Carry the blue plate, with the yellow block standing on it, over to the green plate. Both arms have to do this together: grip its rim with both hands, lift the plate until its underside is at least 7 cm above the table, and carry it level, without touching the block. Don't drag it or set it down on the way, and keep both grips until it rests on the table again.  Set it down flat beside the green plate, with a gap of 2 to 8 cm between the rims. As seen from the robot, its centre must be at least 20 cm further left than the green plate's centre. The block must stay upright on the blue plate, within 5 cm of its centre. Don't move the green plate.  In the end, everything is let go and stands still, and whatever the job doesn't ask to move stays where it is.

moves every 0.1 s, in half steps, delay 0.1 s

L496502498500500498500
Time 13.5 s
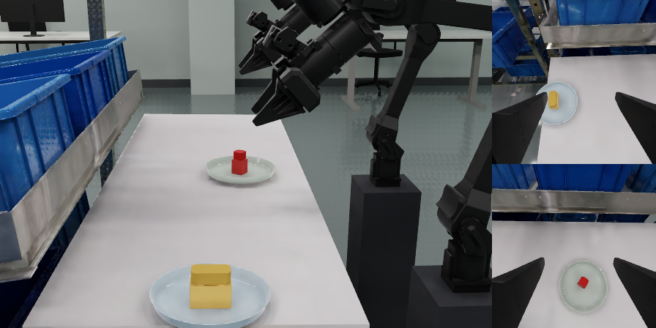C517 R494550596425566499497498600086 L502549470425566498499501600086

L487512487498502492500
L473524475497504484500
L460538460497506476500
L452548448497508472500
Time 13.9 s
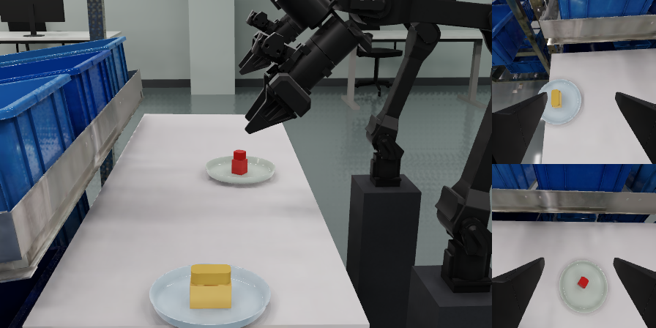C517 R494550596425566499497498600086 L499551467428570498499502600086

L449562436499510468500
L451576424503510466500
L456586414509510466500
L464594408513512467500
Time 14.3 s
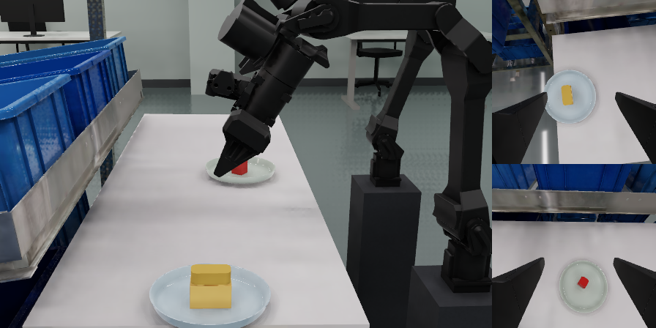C517 R494550596425566499497498600086 L489566452448585503507500600086

L474596407519510471500
L486600409521510473500
L496596416523508479500
L501586424521506485500
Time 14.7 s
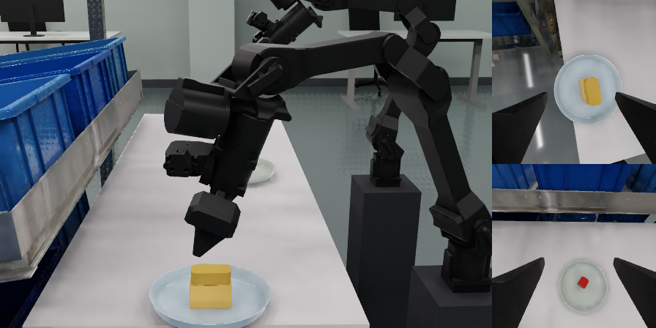C517 R494550596425566499497498600086 L484586433467593518512485598086

L507572438519504489500
L508554456514502493500
L505530476510500496500
L502512492
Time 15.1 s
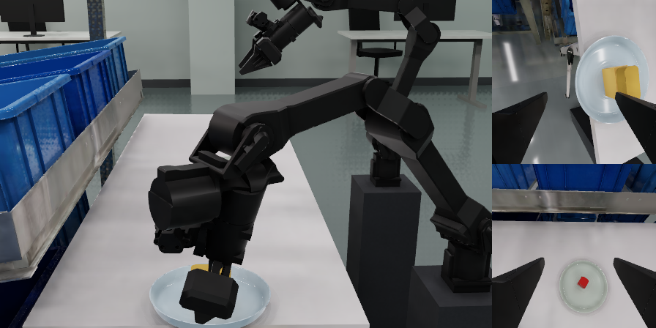C517 R494550596425566499497498600086 L486600422475592530513472595086

hold
hold
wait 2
R496500496
R487502483496500500500
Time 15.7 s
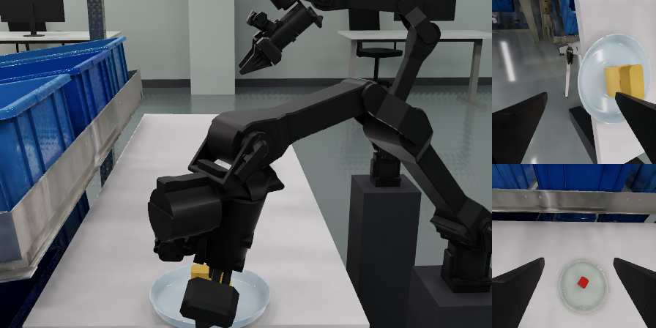C517 R494550596425566499497498600086 L486601421475592531512471595086

R472504465490500498500
R456508444486502495500
R447514422482502495500
R442520401480504495500
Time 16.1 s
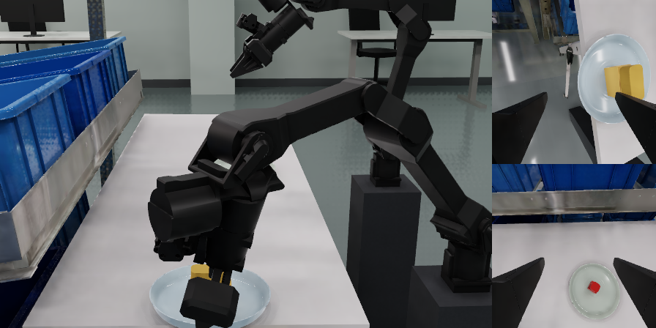C517 R488552588427568495497504600086 L486601421475592531512471595086

R439526381478504493500
R442536361476504491500
R451546342474506491500
R466556324474506489500
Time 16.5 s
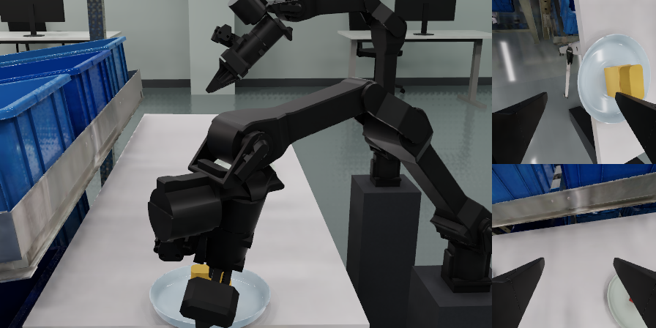C517 R477559563430570487501519598086 L486601422475592531512471595086

R480564315476506489500
R498572308476506489500
R518580307476506489500
R536582311478506489500
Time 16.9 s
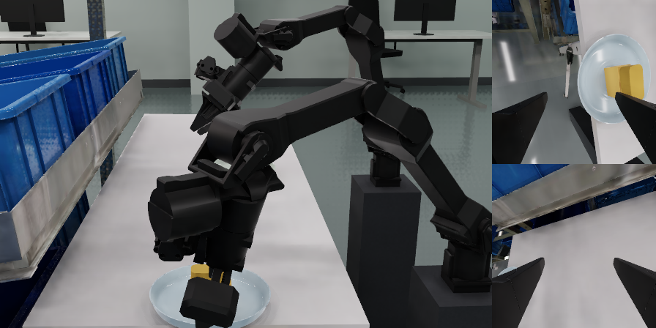C517 R473571530434573480506532595086 L486601422475592531512471595086

R552584322480506491500
R563582339482504491500
R570578359482504491500
R569570383484504491500
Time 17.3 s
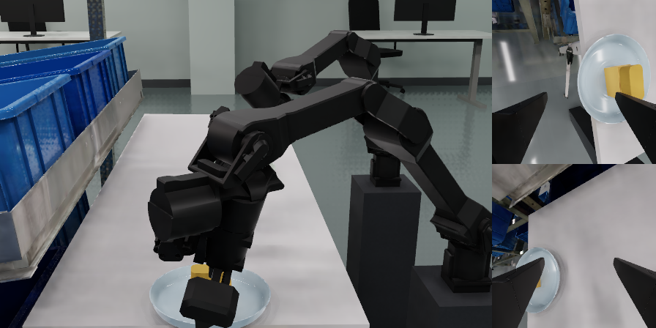C517 R483588494439574472512543589086 L486601422475592531512471595086

R560558409488504493500
R547542434492504496500
R528524463
R511508484
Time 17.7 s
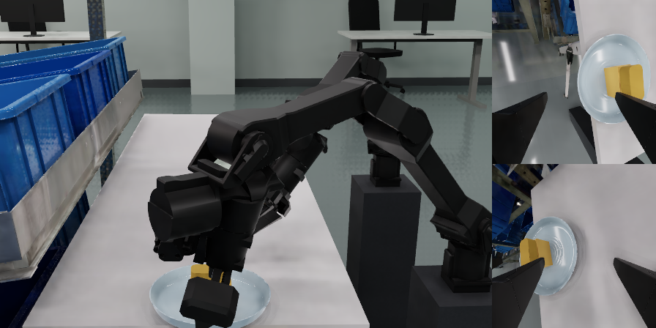C517 R497601474441574468517550585086 L486601422475592531512471595086

hold
hold
hold
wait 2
R494508496500500500460 L496510504500500500460
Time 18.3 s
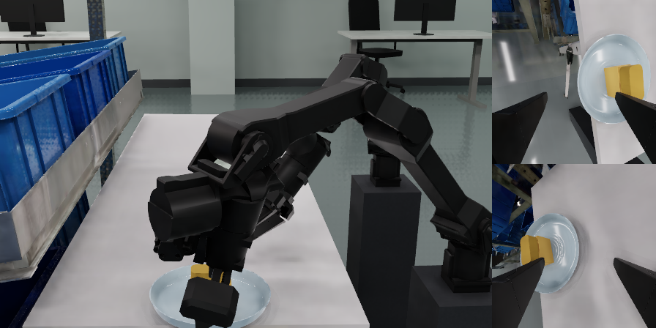C517 R497602473441574468517550585086 L486601422475592531512471595086

R486516493500500502460 L492518506502500500460
R484520493500500502460 L492524508504500500460
R488514493500500500479 L494516506502500500479
R488512493 L496516506
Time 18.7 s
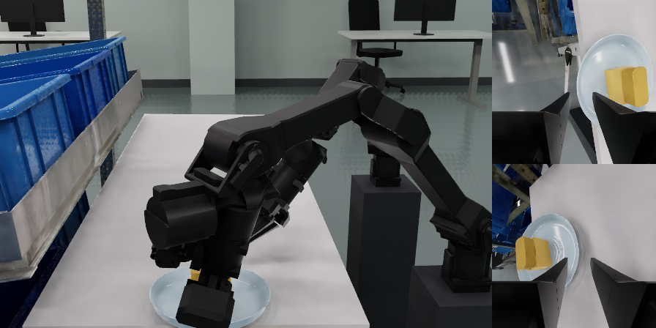C517 R495605472440574468517550585028 L485604423475591533513470594028

R490514494 L494516506
R490514494 L496518506
R490514496 L496516506
R490508494 L496514504
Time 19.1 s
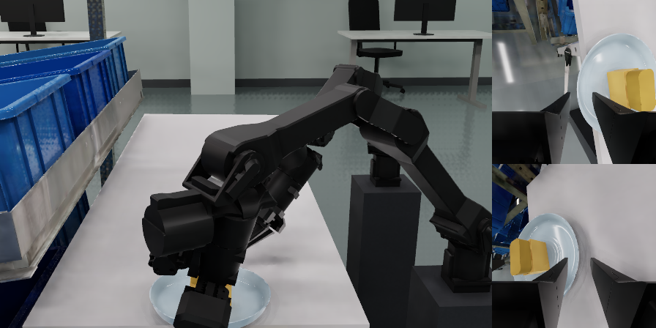C517 R493607471441574468517550585027 L484607424475591533513470594027

R492508496 L496508502
R494506496 L498508502
R494508496 L498510502
R494510496 L498512502
